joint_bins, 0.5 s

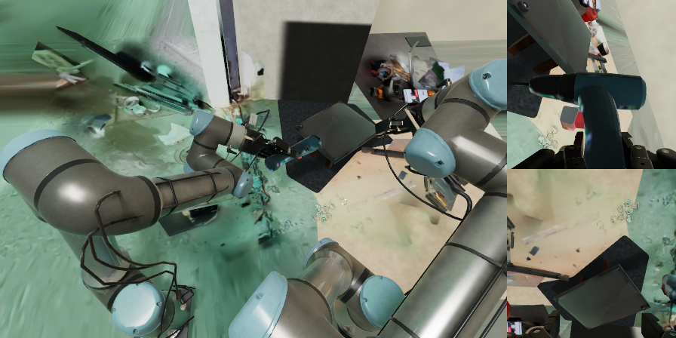R joints 44 -127 110 -94 -70 -41, 369 -367 433, 48 -1 -88, 1 100 -1, 87. L joints 52 -76 119 -180 -137 -217, 427 -106 273, -6 -88 -47, -34 -42 84, 42. Camera -103 12 963, 57 0 -82, -2 -100 -1

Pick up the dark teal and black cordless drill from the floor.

128 128 128 128 128 128 254 153 184 56 88 82 42 4
